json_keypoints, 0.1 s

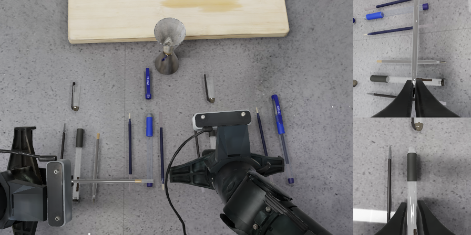R 315 -100 19, 47 5 -88, 9 -100 -1, 10. L 268 125 62, 31 -49 -82, -94 -1 -35, 1. Camera 154 5 718, 30 -6 -95, -2 -100 6
{"right": {"points": [258.6, -105.9, 124.8, 313.4, -84.8, 19.1, 316.1, -114.4, 18.8]}, "left": {"points": [231.6, 183.7, 160.0, 258.5, 125.4, 58.1, 278.1, 125.6, 65.3]}}

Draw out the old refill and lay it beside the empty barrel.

{"right": {"points": [258.3, -106.2, 124.1, 313.7, -90.7, 18.3, 315.6, -110.6, 18.2]}, "left": {"points": [231.9, 183.7, 160.3, 259.2, 125.4, 58.6, 277.9, 125.5, 65.5]}}
